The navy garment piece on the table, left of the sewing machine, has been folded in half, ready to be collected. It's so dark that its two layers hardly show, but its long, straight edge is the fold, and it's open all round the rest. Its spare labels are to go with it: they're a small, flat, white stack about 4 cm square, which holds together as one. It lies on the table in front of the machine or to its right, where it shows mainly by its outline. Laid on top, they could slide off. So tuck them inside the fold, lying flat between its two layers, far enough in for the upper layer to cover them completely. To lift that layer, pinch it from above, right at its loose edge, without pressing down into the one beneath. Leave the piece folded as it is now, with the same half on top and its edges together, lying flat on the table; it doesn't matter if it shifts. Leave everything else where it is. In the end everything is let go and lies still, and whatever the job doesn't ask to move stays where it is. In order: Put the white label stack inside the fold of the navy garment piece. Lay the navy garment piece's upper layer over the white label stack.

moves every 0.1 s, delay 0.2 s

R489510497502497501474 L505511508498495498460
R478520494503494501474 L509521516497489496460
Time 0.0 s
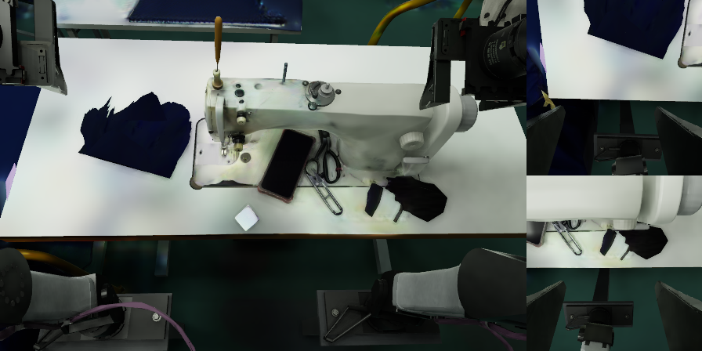C564 R575599332499589546600500502087 L424599330496586551600503503087

R473520490504492502485 L511524519496487495460
R470516487506492502500 L511527520496483494478
R468516488508492503500 L512527522496481493487
R469516489506493503500 L511525520496482494500
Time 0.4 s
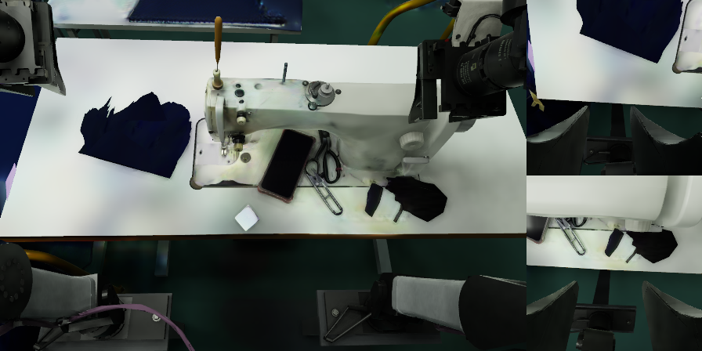C564 R570607331496589546600500509062 L427606334496588547600499509034

R469518489505493503500 L512527521496481493500
R468520490506493503500 L512528523496481493500
R472519490505494503500 L512525521497482494500
R473519489506494503500 L512527521496482494500
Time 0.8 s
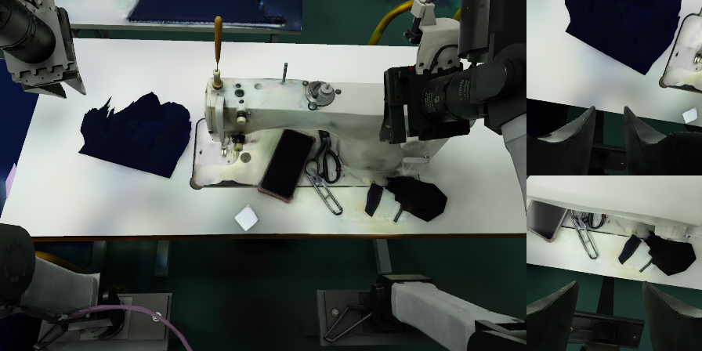C564 R560614328489586550598501519062 L431615341494591542597494525027

R471520490506494503500 L513527522496481494500
R474519489505495502500 L512525521497482494500
R474519490505495502500 L513528522496481494500
R474521491506495502500 L513528523496481494500
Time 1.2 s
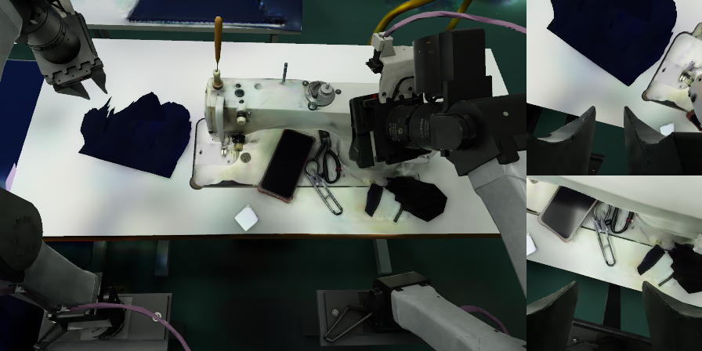C564 R549623324481583552595503530062 L435624348494593536591490541027

R476519491505495502500 L513526522497482494500
R476520491505496502500 L513526523497482494500
R474520492506495503500 L514525525498481494500
R476519492505496502500 L513523524498482495500
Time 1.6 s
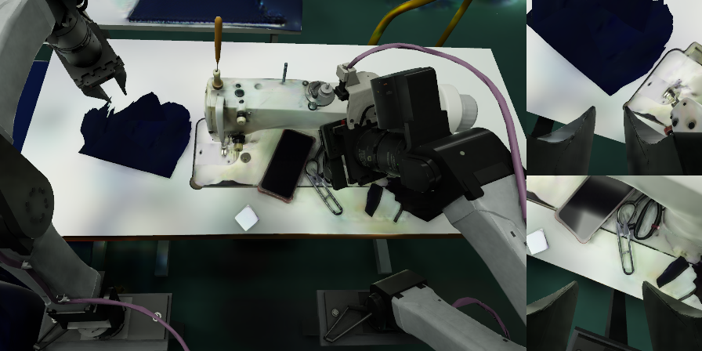C564 R540631321474580554592504540062 L439634354494595529582488556027

R476520491505496502500 L514523527498482495500
R474521492506496502500 L514520530499481494500
R478520492505496502500 L513517530501482495500
R478520493505496502500 L514518530500482494500
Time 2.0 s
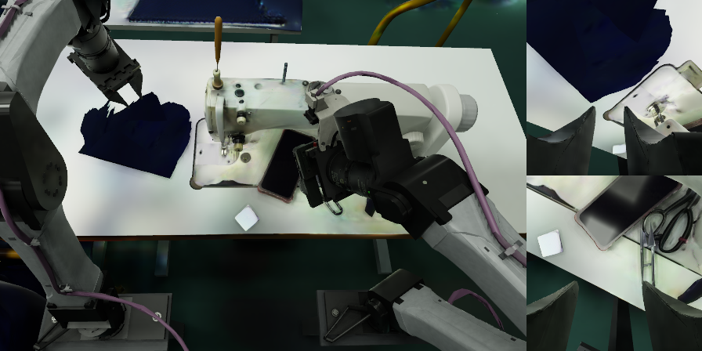C564 R530640318466577555587503549062 L443644359495598521571489569027

R475521493506496503500 L516519531500482494500
R477520493505496502500 L516518530501483494500
R477523492504496501500 L517520530500482493500
R477523493504496501500 L518519530500482493500
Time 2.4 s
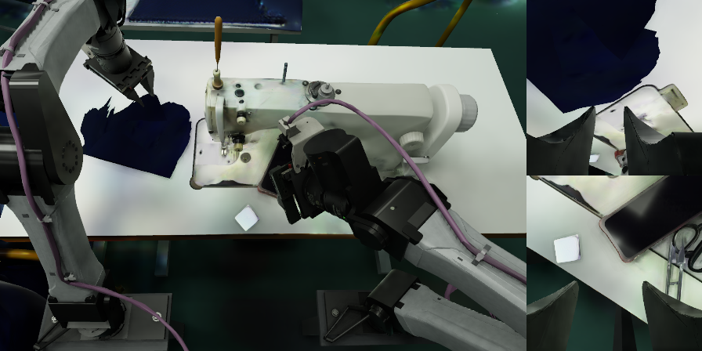C564 R520647315459572555582503557062 L446653366495599516558490580027

R479523493504496501500 L517518529500483493500
R488515496 L514511521501488494500
R490512497502499500500 L512507520501490495500
R489509498503499501500 L511504521502491495500
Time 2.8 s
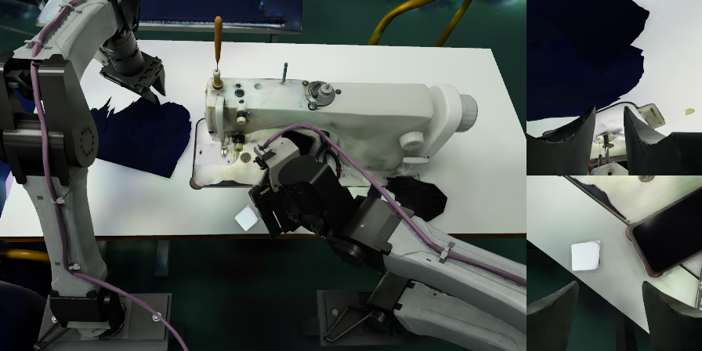C564 R512655312453569555577502564062 L450661373498599512545491589027

R489510497503498500500 L511506519501491496500
R491509497 L511508514500492496500
R493507498502500500500 L510506513500493496500
R494505499502500501500 L510503512501494497500
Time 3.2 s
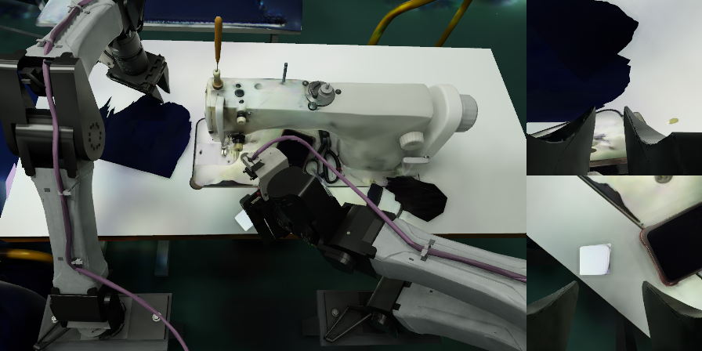C564 R508659311451568554575501567062 L451664377499599511537490593027

R494505499 L509502512501495497500
R494505499502500501500 L509503512501495497500
R494505499 L508504512501495497500
R496503499 L507503510501496498500
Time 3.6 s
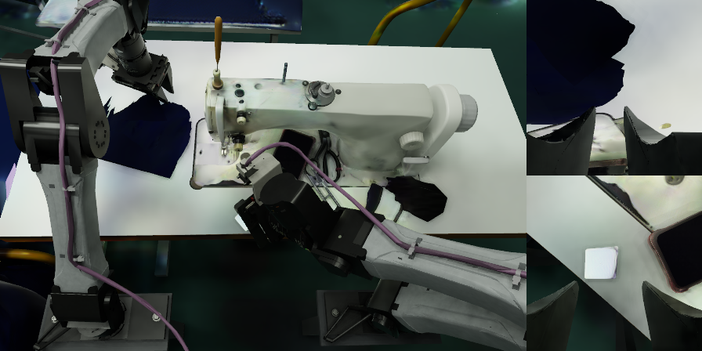C564 R506661310450568554573500568062 L453667379501599510532490594027

R498501500 L507500508501497498500
L506497508
R499499501 L506496507
R499499501 L506497507
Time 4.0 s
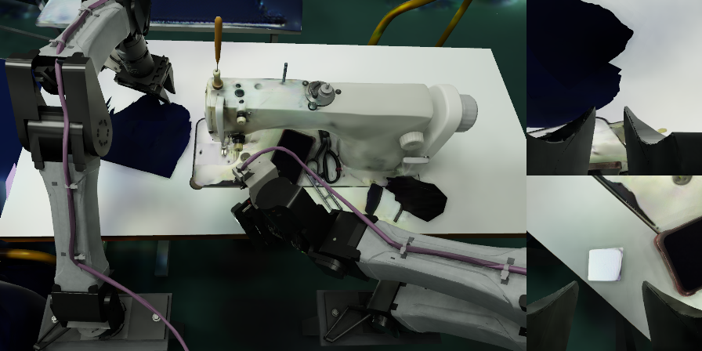C564 R504663310449567554573500569062 L453668380501600509529491595027

L505498506
L504499505
L503499503
hold
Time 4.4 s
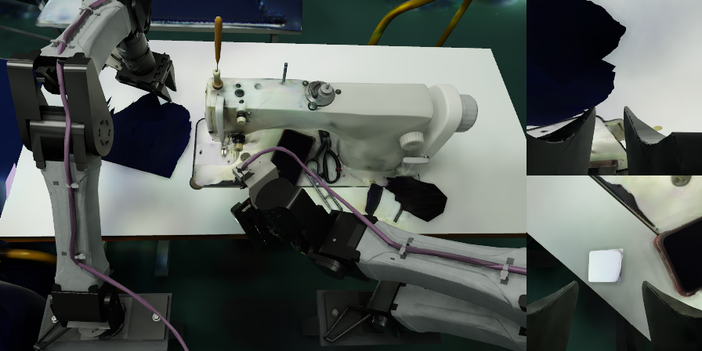C564 R504663310449567555573500568062 L454668381502599510528489595027

hold
hold
hold
hold
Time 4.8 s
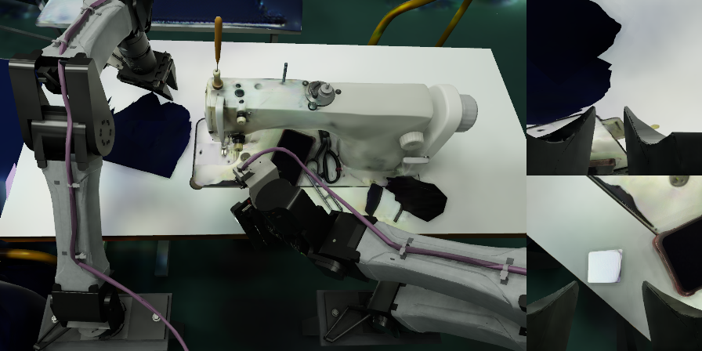C564 R504662310450566555574500567062 L455667382503599511527489596027

R496508501 L486502506500496500500
R493515502500501500500 L474503512499492500500
R495517501 L473504512499492500500
R497518501499503499500 L468505512499490501500
R495515503500504500500 L470505511499490501500
R496516503500504499500 L473504511500491501500
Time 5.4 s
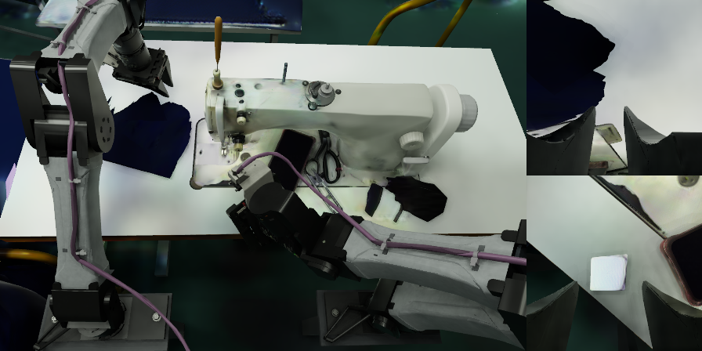C564 R502667311449566556574500567062 L449669385503599510521490597027

R499511502500503499500 L479504508500493501500
R501508501 L484507504499495502500
R501506501 L489509502498497502500
R501508500 L490511500497498502500
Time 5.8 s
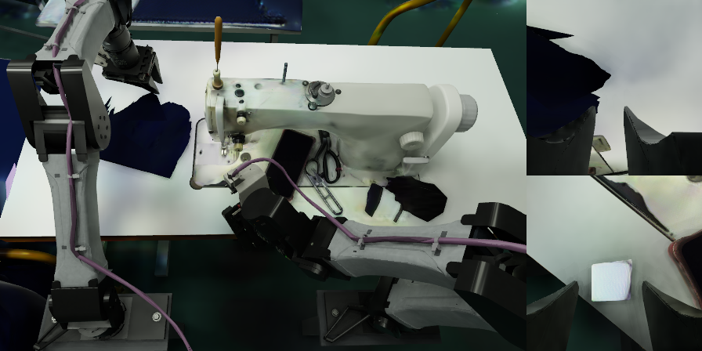C564 R500671311451566557576500565062 L445670388503600509515490598027

R501508500 L490512500497499502500
R501505500 L490508500
R501503500 L490507501
R502503499 L490507501499499502500
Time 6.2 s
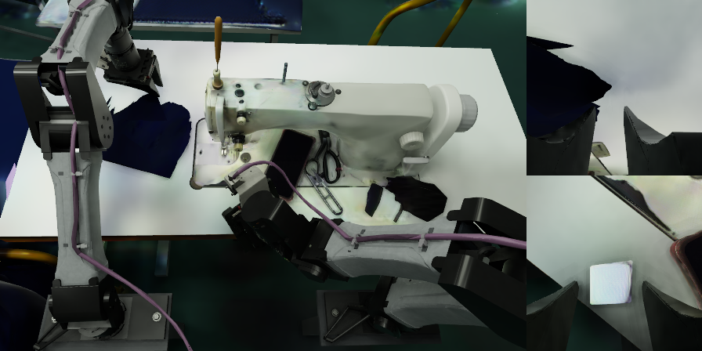C564 R500673312451565558576500565062 L444674388503600506514494599027

R502503499 L490509499498499502500
R502503499 L490508499498499503500
R502503499 L490505499499499503500
R502503499 L490501500
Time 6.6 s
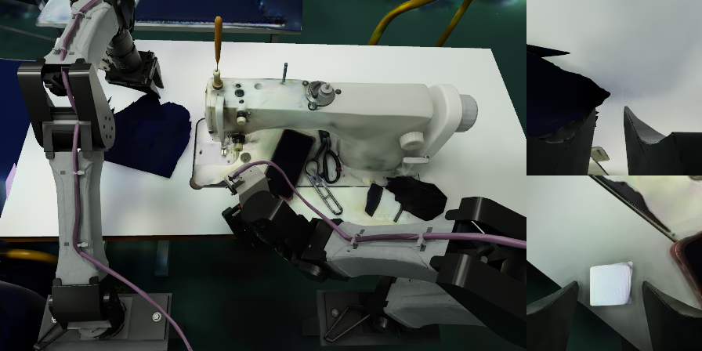C564 R500673312451565558576500564062 L444675388503600505514494599027

R502503499 L490500500
R501503499 L491500499
R501503499 L491500500
R501502499 L491500499
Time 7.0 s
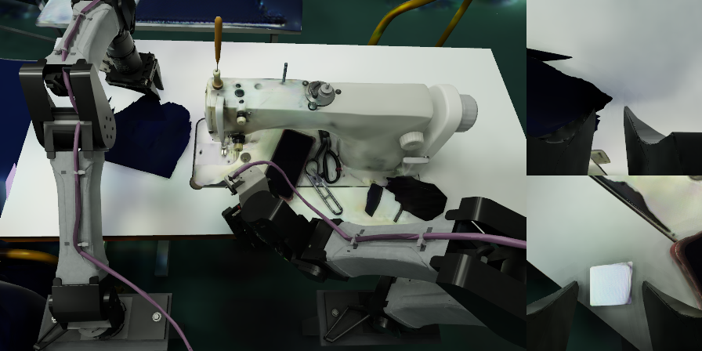C564 R500673312451565558576500564062 L444676388502600504514495599027

R501502499 L493500500
R501502499 L495500499
R501502499 L497500499
R501502499
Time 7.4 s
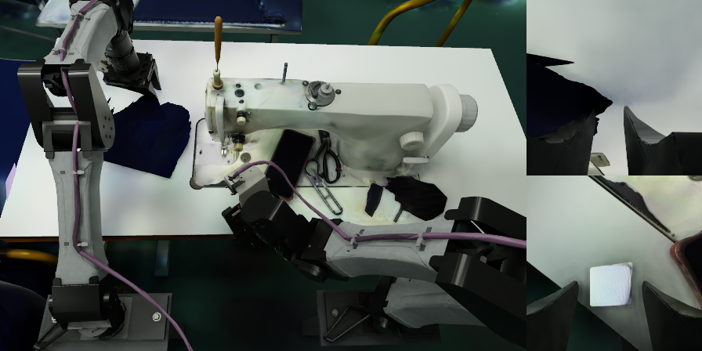C564 R500673312451565558577500564062 L442676388501600504514496599027

R501502499
R501502499
R501502499
R501502499
R501502499
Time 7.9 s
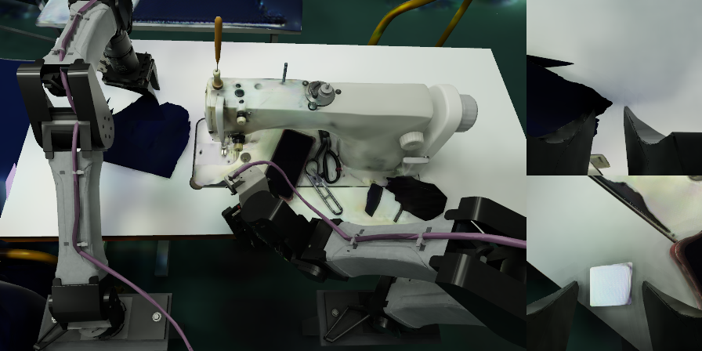C564 R500673312451565558577500564062 L442676388500600504513496599027

R501502499
R501502499
R501502499
R501502499 L501498500
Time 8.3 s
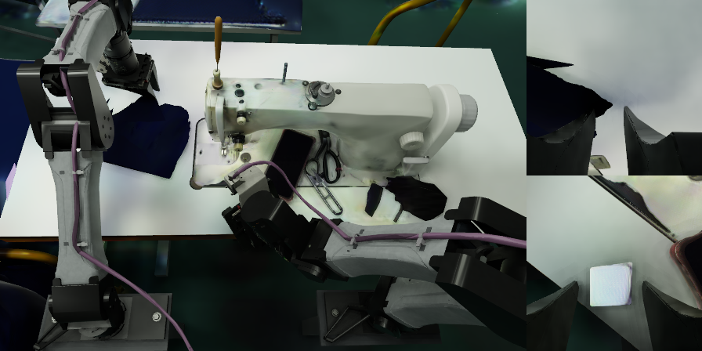C564 R500673312451565558577500564062 L442677388500600504513496599027

R501502499 L501498500
R501502499 L501498500
R501502499 L501498500
R501502499 L501498500
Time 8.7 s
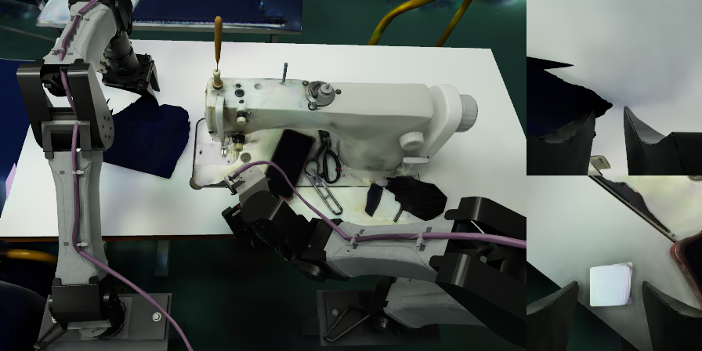C564 R500673312451565558577500564062 L442677388500600504513496599027

R501502499 L501498501
R501502499 L501498501
R501502499 L501498501
R501502499499500499460 L501498501500500499474
R501502499499500499460 L501498501500500499474
R502501498499499499460 L501497504502500500490
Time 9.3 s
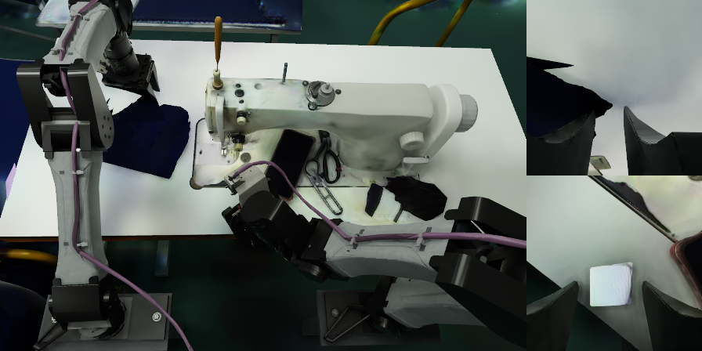C564 R500673312451565558577500564053 L442677387500600503513497599019

R501501498499499499460 L500498505
R501501498499499499460 L500498504
R501501498499499499460 L501498502
R500494498 L501498502
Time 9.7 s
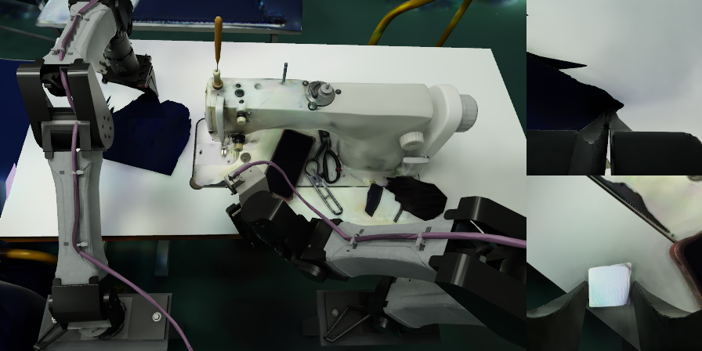C564 R500673312451565559577500564043 L442677387500600503513497599000

R499487498 L500498502
R497480499 L500486500503500499500
R492473500 L499474498505500499500
R486469502502500504490 L499464495507500498500
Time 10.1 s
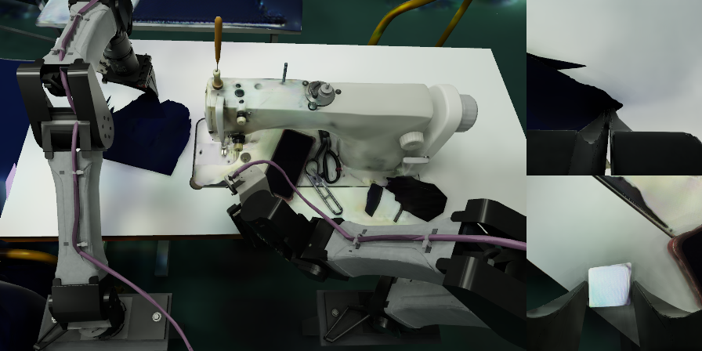C564 R502673311454568557577498564043 L442677387500600504513496599000

R480463505503500506490 L498460492507500498500
R474459509505502508490 L497461488506500498500
R472456511506503509490 L496465484505500498500
R471458510505504509490 L496467481505501498500
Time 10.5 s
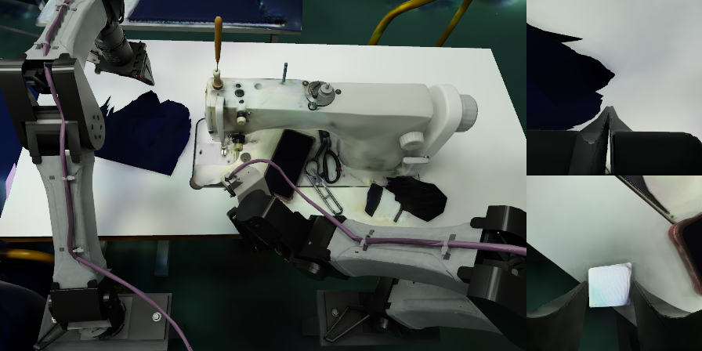C564 R502671309457572554576497565043 L441665388500599513513487598000

R470460510505505508490 L496466480505501498500
R468462510505505508490 L495466476505501498500
R469466510504505506490 L495467474506501497500
R477473509504504506490 L496479479503501498500
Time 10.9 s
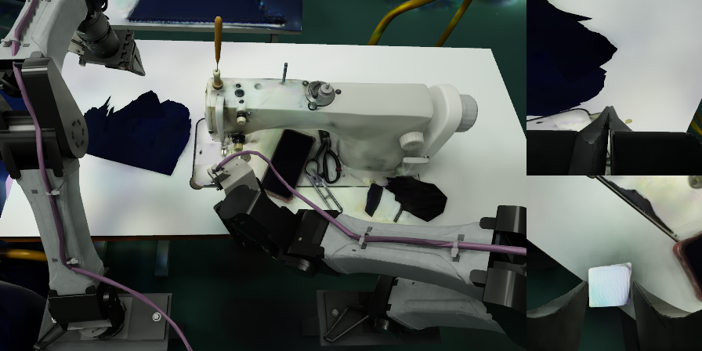C564 R496664309456570556577497563043 L440652383500598521512479597000

R477472509504504506490 L496481477503501498500
R475471508504505505490 L495483473503502498500
R476472508503504506490 L496488476502502498500
R475471508504504507490 L494483474504502498500
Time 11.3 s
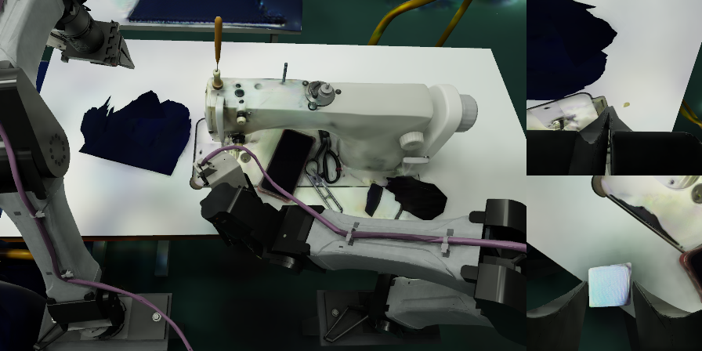C564 R490660309459570558579496561043 L438641376502596529512471595000

R476471507503504506490 L494484469504502498500
R478473507503503505490 L496491472502502498500
R483475507503503506490 L495490474503502498500
R488479507503502506490 L496494473502502498500
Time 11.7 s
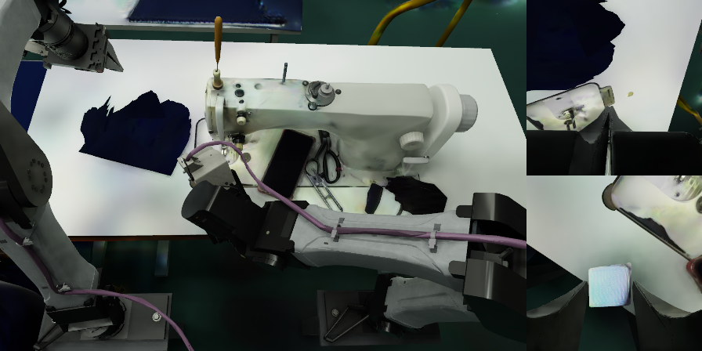C564 R486658310460570559581497559043 L435635369502594535511465593000

R489481506503502505490 L495497471501502497500
R489481506503501505490 L498499480
R489480506503501505490 L499501483501502498500
R492484504503501504490 L500504484
